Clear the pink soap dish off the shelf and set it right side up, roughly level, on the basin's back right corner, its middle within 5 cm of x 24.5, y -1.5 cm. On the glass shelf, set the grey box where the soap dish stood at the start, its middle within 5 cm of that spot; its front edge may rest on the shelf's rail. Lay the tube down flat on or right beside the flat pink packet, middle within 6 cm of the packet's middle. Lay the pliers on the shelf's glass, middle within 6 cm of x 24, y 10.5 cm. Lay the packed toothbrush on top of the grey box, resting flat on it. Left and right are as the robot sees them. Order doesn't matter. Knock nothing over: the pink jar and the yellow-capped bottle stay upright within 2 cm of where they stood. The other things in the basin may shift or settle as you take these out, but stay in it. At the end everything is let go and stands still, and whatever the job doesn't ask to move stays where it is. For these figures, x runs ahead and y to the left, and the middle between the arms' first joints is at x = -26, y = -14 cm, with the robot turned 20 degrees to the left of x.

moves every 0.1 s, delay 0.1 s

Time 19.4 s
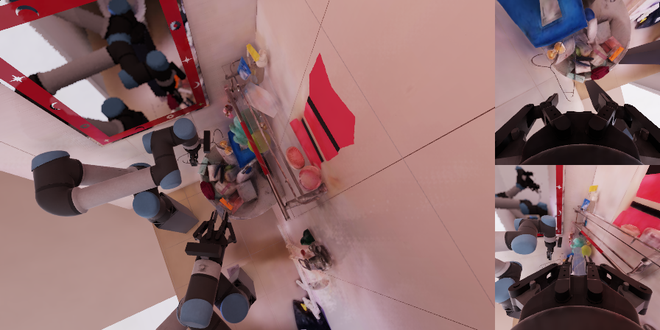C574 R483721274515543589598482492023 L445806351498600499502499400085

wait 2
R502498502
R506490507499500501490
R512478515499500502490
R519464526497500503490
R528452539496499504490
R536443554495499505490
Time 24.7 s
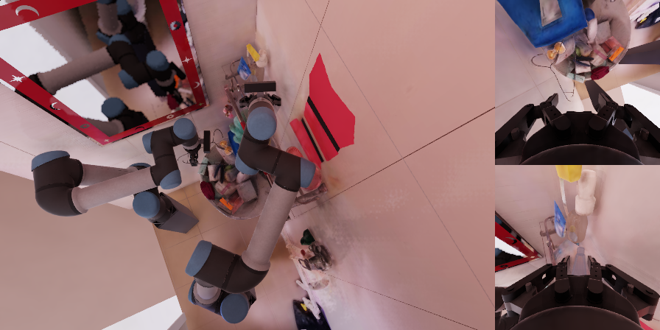C574 R515717375502572569600495502038 L445806351498600499502499400085

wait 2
R500493498502500500500
R501487496504501500500
R501482494505501500500
R502478493507502500500
R502476493507502500500
R503475493508502500500
R503474493508502500500
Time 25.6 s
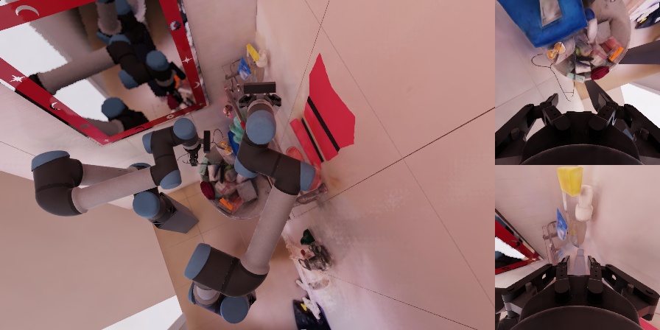C574 R515711373503568573600495501038 L445806351498600499502499400085

R503474493508502500500
R502478490506502501540
R500482488504503502540
R499487487502503502540
R498489486501503502540
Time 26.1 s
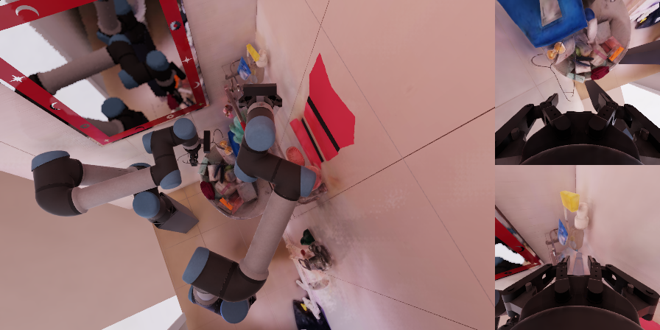C574 R515705371504563577600495499051 L445806351498600499502499400085

R498491487500503502534
R499493488500503502521
R499494489499503502507
R499495490499502502507
R499495490
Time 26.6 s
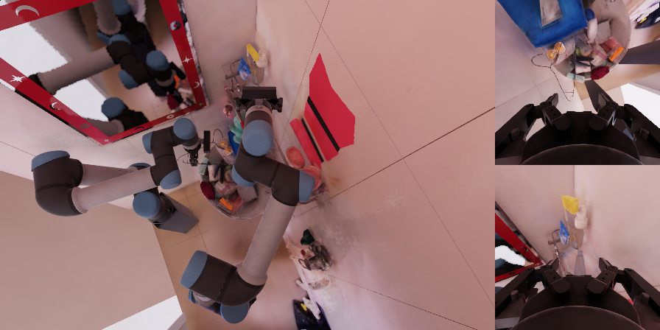C574 R514703367505564577600497496085 L445806351498600499502499400085

R499495491500502502500
R499494491
R499495492
R500496493
R500496494
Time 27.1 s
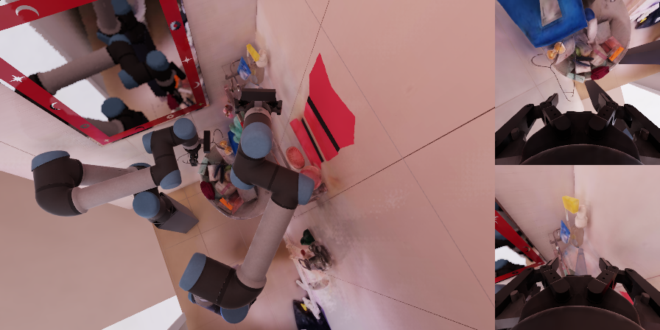C574 R513702365505564577600498495085 L445806351498600499502499400085

R500496495500502501500
R501497495
R501497495
R500497495
R500497495
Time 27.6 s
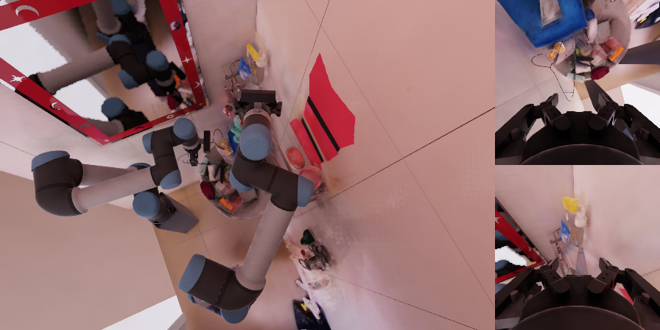C574 R513701364506564577600499494085 L445806351498600499502499400085

R500497496
R500497496500501501500
R500497496
R500497496
R500497495500502501500
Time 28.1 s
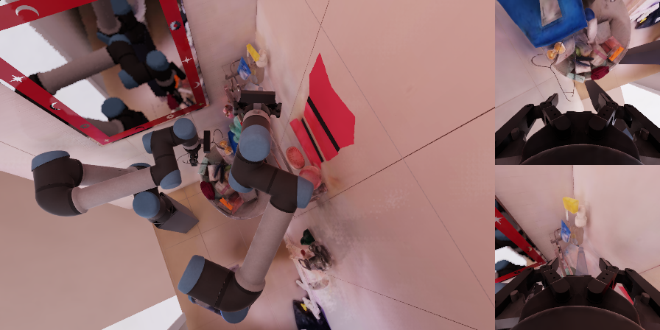C574 R513701363506564577600499493085 L445806351498600499502499400085

R500497496
R500498497
R500499498
hold
hold
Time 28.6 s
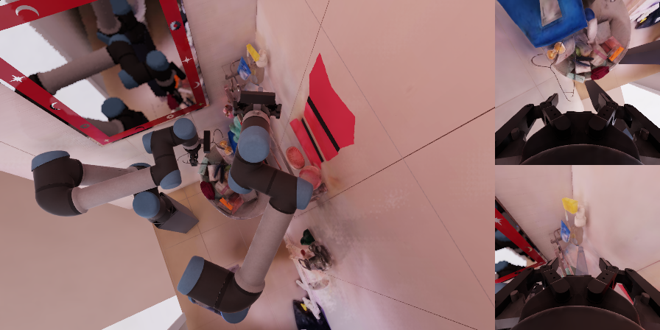C574 R513701362506564576600500492085 L445806351498600499502499400085

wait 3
R501500499499501501500
R503503496498504502500
R507506491496510504500
R512509486494517507500
R517512479493525509500
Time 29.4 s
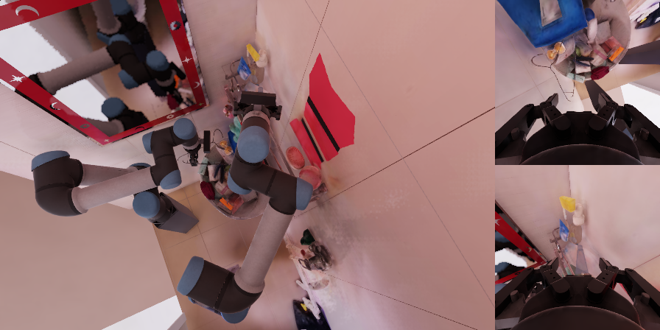C574 R514702360509566575599502487085 L445806351498600499502499400085

R521514471492532510500
R524515464491538511500
R527515457492543510500
R529514451492547510500
R530511446494550508500
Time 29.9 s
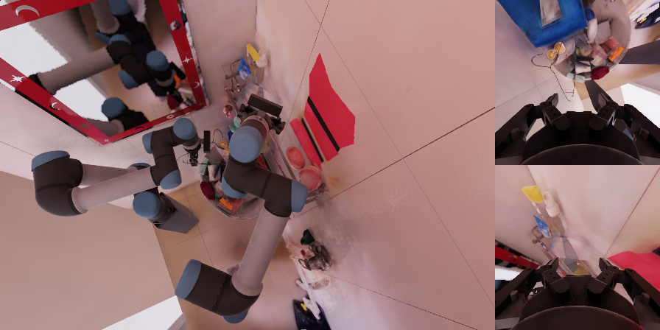C574 R520706350526574562587510451085 L445806351498600499502499400085

R530508442496551505500
R529503439498551503500
R528498438500550500500
R526494440502547497500
R524491443504543495500
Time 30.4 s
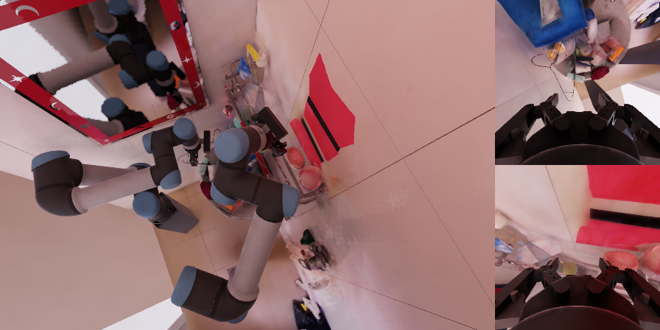C574 R529708333550578539550511414085 L445806351498600499502499400085

R521489449505538493500
R517488456505532493500
R513489464504526493500
R509491474503519495500
R506494483502512497500
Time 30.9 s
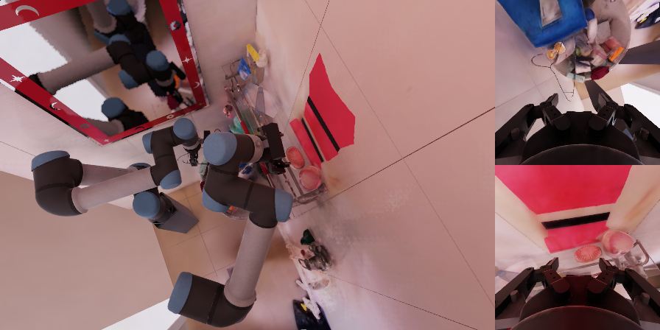C574 R535705319565573521517513402085 L445806351498600499502499400085

R503496490502507498500
R502497495501503499500
R501498498
hold
hold
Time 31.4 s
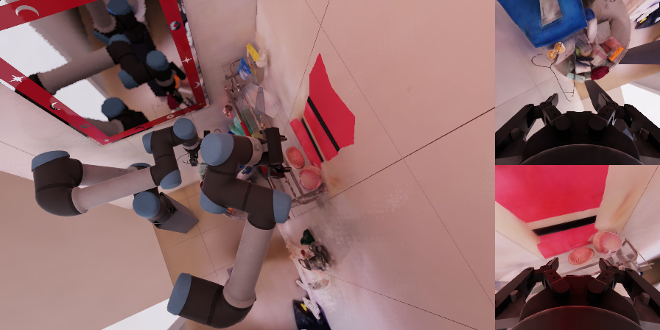C574 R536704317568572518512514402085 L445806351498600499502499400085

hold
R504505501500503502500
R507509502500506504500
R511514503500509507500
R510513504500509506500
R512515504500510507500
R513516505500510507500
R514518505499511508500
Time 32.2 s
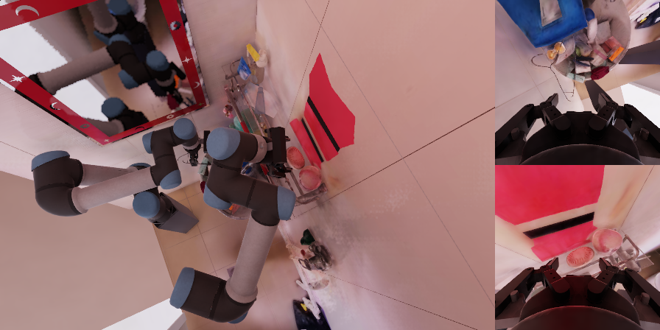C574 R538707317565575513503514401085 L445806351498600499502499400085

R512515505499509507500
R510515504500508507500
R508516503500506507500
R507517502500505507500
R507518502500504507500
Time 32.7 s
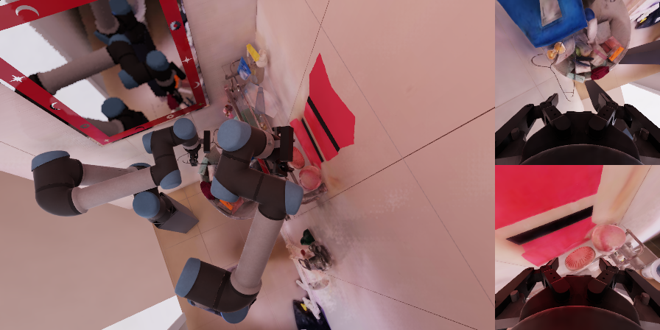C574 R541711318560580507493514401085 L445806351498600499502499400085

R507518502500504507500
R507519502500503507500
R506516503500503505500
R505513503500502504500
R504509502
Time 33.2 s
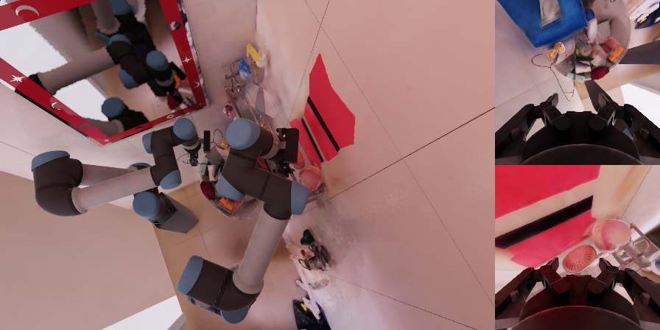C574 R542716318555583506489514402085 L445806351498600499502499400085

R503506502
R503505502500500501460
R502503502500500501460
R502503501500500500460
hold
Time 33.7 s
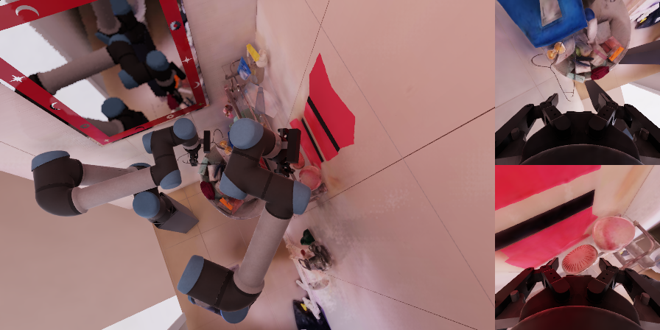C574 R543717318554584506489514402072 L445806351498600499502499400085

R501501500500500500460
R500499500500500500460
R500499500500500500460
R500499500500500500460
hold
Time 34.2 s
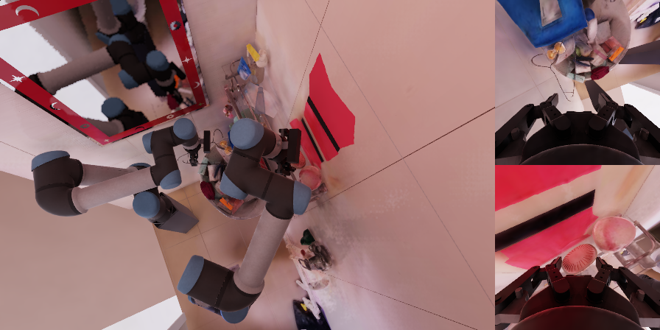C574 R543717318554584506488514402071 L445806351498600499502499400085

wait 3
R498496503499499499490
R496492505499498498490
R495486505499496495490
R494482505500493493490
R494479503500491491490
R493477503500489490490
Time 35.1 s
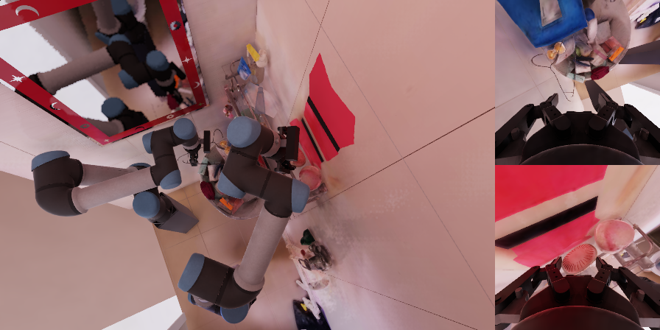C574 R542714320557582507493514401071 L445806351498600499502499400085

R494480501500491492490
R494479501500491491490
R494478500501490491490
R493477500501490490490
R493475500501489489490
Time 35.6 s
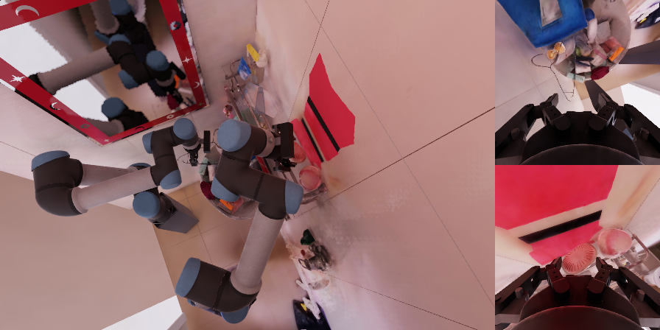C574 R541708320563576513504514401071 L445806351498600499502499400085

R493479500501491491490
R495485499500493494490
R496490499500496496490
R497494499500498498490
R498496499
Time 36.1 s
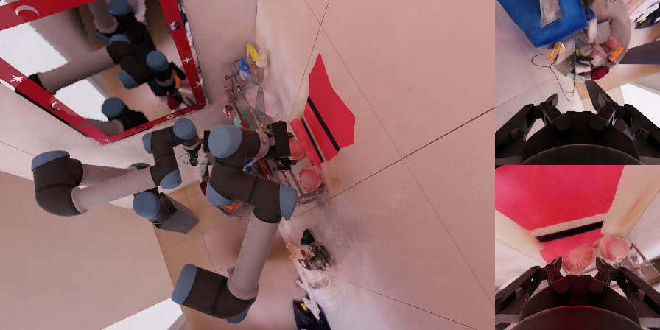C574 R540703321567572518512514402071 L445806351498600499502499400085

R498497499
R498498499
R498498499
R499499499
hold
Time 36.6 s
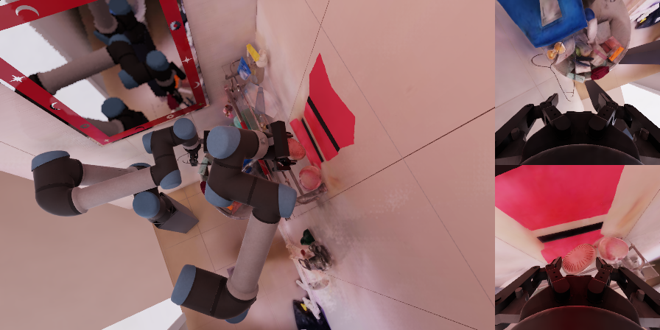C574 R539702320568571518512514402071 L445806351498600499502499400085

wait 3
R499500499
R493499496501498499490
R484497490502496499490
R473495483504494497490
R462495476506491496490
R452496467507489495490
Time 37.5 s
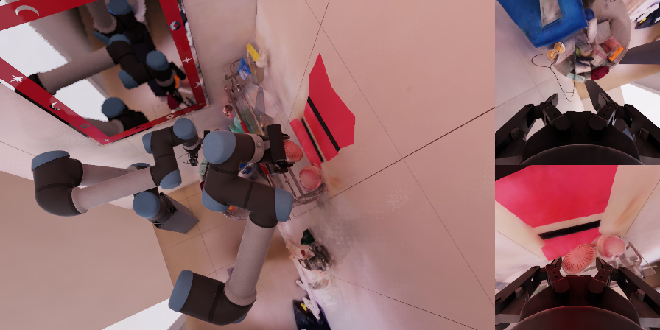C574 R535702318568570522516516403071 L445806351498600499502499400085

R445499459509487495490
R440504450510486494490
R437511442511485494490
R436519436511484494490
R438527431512484494490
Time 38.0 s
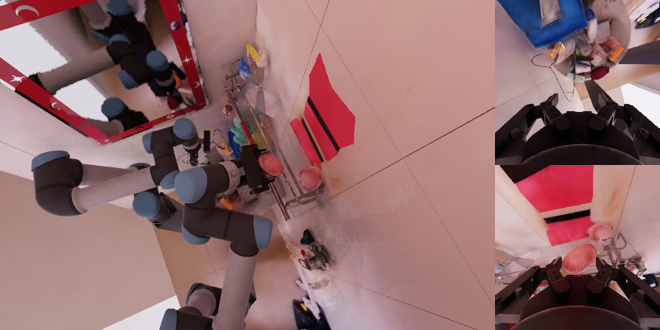C574 R518702304568563538530524408071 L445806351498600499502499400085

R442535428512483494490
R447542428512484494490
R452547430512485494490
R459550434511486495490
R465550440510487495490
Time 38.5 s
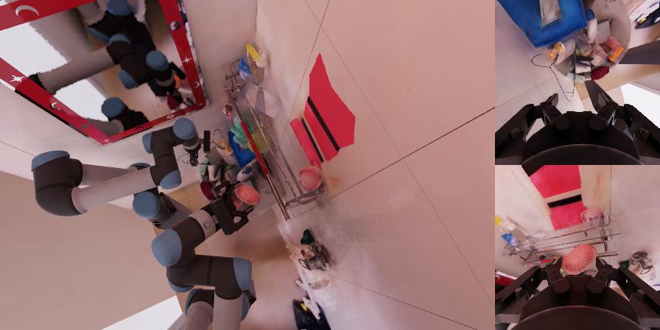C574 R501713283563553557546533418071 L445806351498600499502499400085

R472547448509489496490
R478541458507491497490
R485531470505494498490
R491521481503496499490
R495512490502498499490
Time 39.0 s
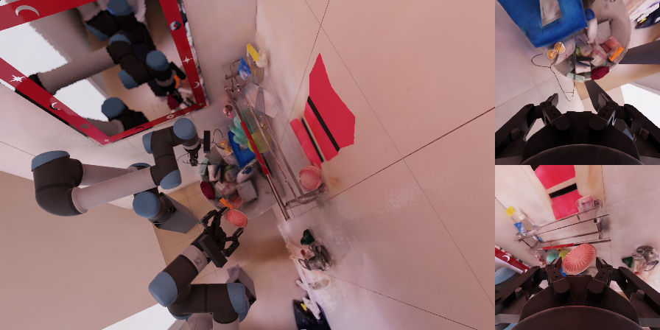C574 R494725269559546566555537425071 L445806351498600499502499400085

R498506495
R499503498
hold
hold
hold
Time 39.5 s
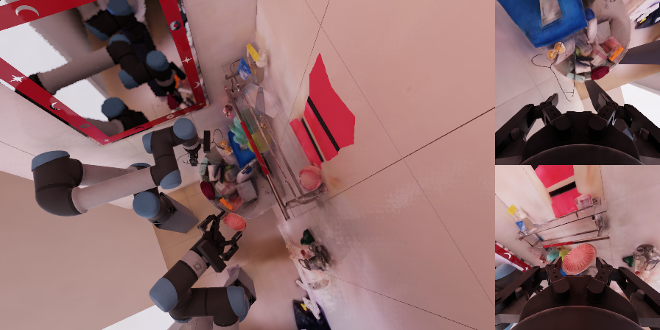C574 R493727268559545567556538426071 L445806351498600499502499400085

R500505507499499500490
R502520524495498500490
R507543549491496499490
R515574577485495500490
R526608600480492500490
R524594584483494500490
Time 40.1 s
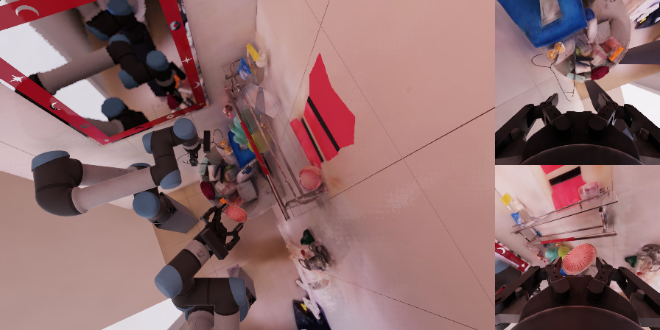C574 R495738281557550566559531425071 L445806351498600499502499400085

R535618590481492501490
R529591564486494502490
R541619569483492503490
R533593550487494503490
R546624553484491504490
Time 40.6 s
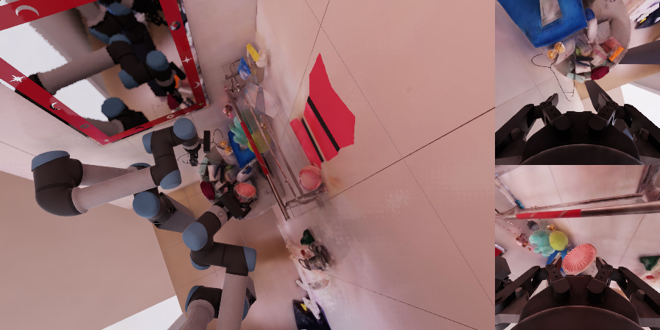C574 R504770304551562560564519426071 L445806351498600499502499400085

R537597538488493504490
R548627537485491506490
R538599525489493505490
R546624520487491507490
R536596512491493506490
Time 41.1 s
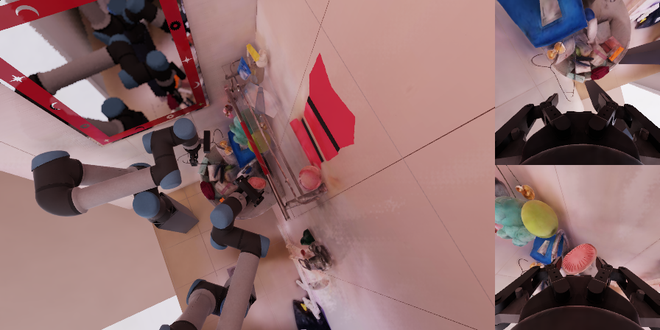C574 R516803315543572555570512429071 L445806351498600499502499400085

R541616505490491508490
R542627496490490509490
R533603494492492508490
R531606486493491509490
R526597481494492509490
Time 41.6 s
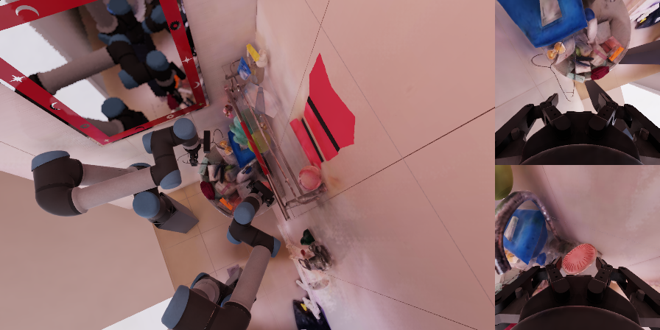C574 R528836316532580551575511435071 L445806351498600499502499400085

R521588479495492508490
R516570481497494507490
R510547486498496505490
R506528491499498503490
R504515495
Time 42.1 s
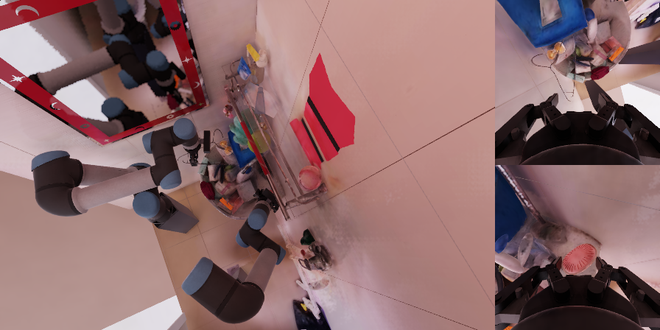C574 R532857311523584549579513440071 L445806351498600499502499400085

R503508497
R502504499
R502503499
R501502500
hold
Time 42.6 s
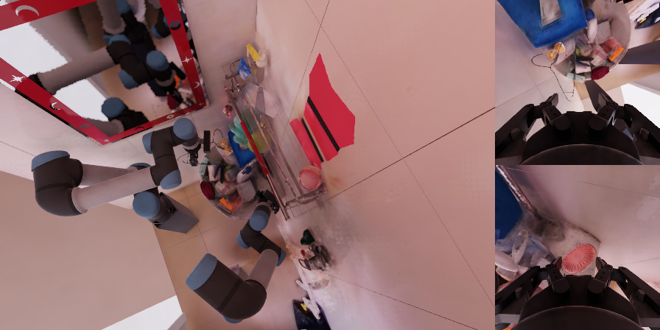C574 R533859310523584549579514440071 L445806351498600499502499400085

hold
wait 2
R503504502
R505509505
R508513507
R510516509
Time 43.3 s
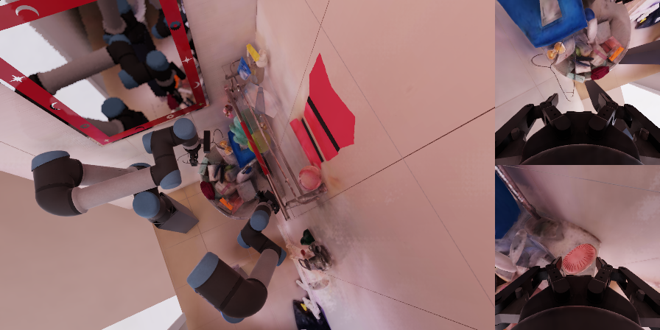C574 R533861311522584549579514440071 L445806351498600499502499400085

R511518510
R511519510
R511519510
R510518510
R508516507
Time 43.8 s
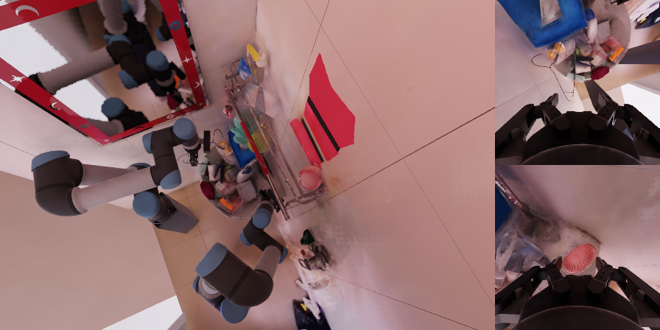C574 R536867313522584549579514440071 L445806351498600499502499400085

R506514505
R504513503
R502512502
R501509502500500500515
R501505502500500500515
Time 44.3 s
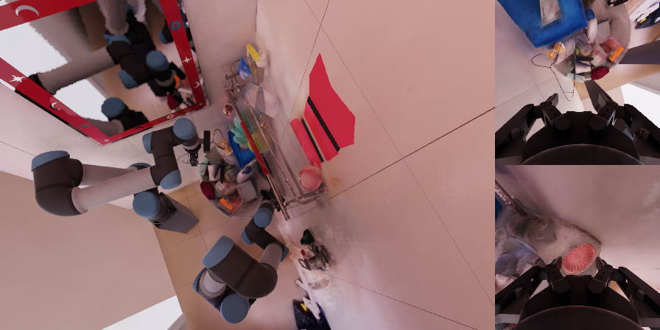C574 R538871314522584549579514440071 L445806351498600499502499400085

R501502501500500500515
R501501501500500500515
R501500501500500499512
hold
hold
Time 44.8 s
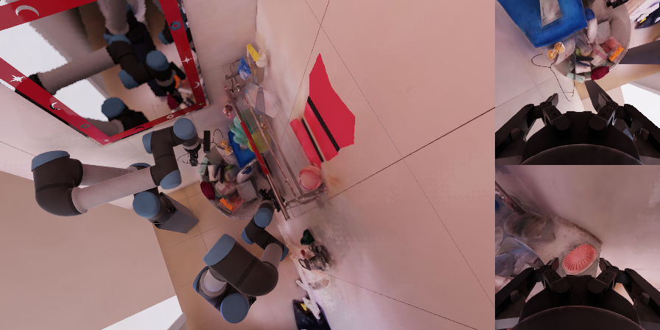C574 R538872314522584549579514440085 L445806351498600499502499400085

hold
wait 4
R498494498
R497489496
R497483494
R496480492
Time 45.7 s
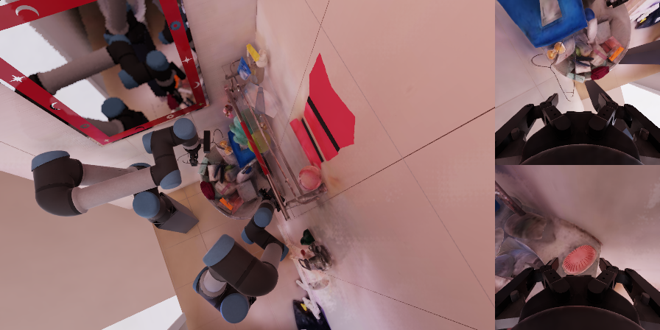C574 R538870314523584549579513440085 L445806351498600499502499400085

R496481492
R496480492
R497480491
R497478491
R497477490
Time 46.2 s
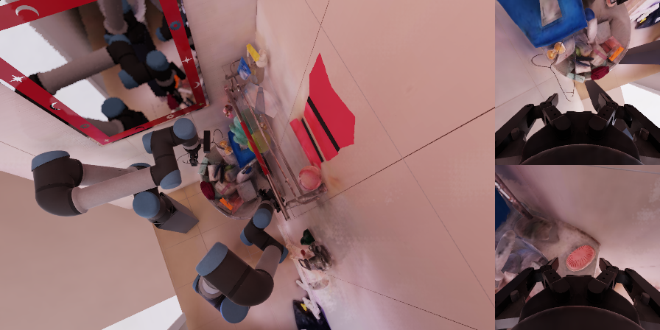C574 R537864312523584549579513440085 L445806351498600499502499400085

R497480491
R498486493
R498491495
R499495496
R499498497
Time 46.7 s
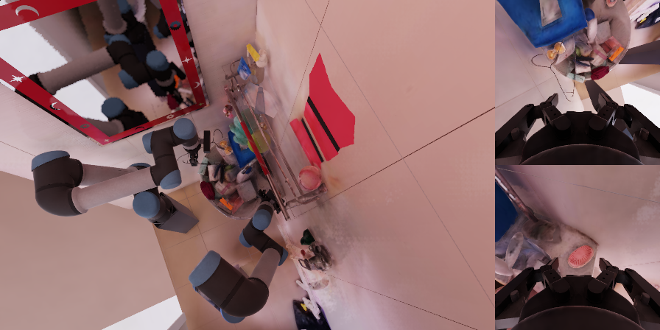C574 R536860311523584549579513440085 L445806351498600499502499400085

R500499497
R500500498
R500500498
hold
hold
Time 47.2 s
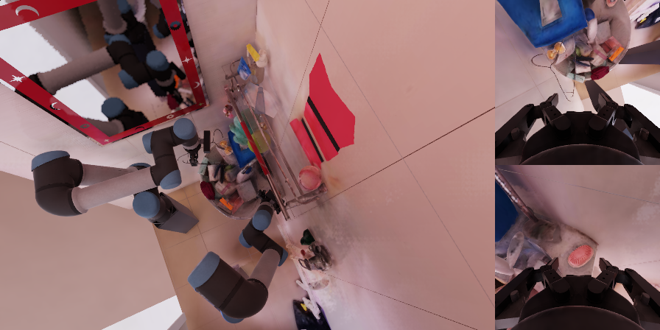C574 R536860310523584549579513440085 L445806351498600499502499400085

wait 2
R498501501501502502500
R496502501501505503500
R493504502502509504500
R489506503503513506500
R486508503503517507500
R483509504504520509500
R480510504505523510500
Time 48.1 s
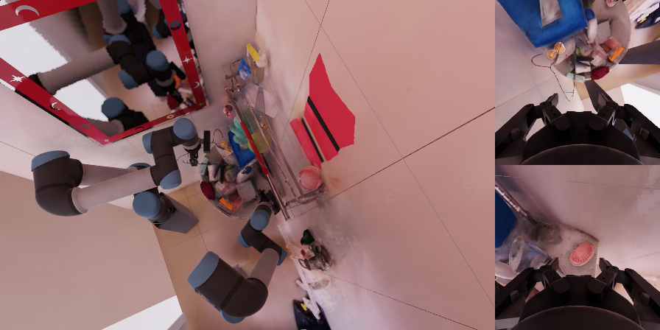C574 R533861311524584548570519431085 L445806351498600499502499400085

R478511504505526511500
R476512504506528512500
R474512503507530512500
R473512503508532512500
R472512503509533512500
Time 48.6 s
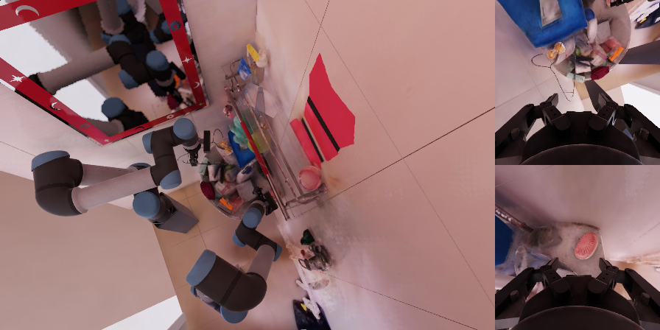C574 R527864312527584546545531416085 L445806351498600499502499400085

R471512502510533512500
R471512502511533512500
R472511501511533512500
R472510501511532512500
R473509501511531512500
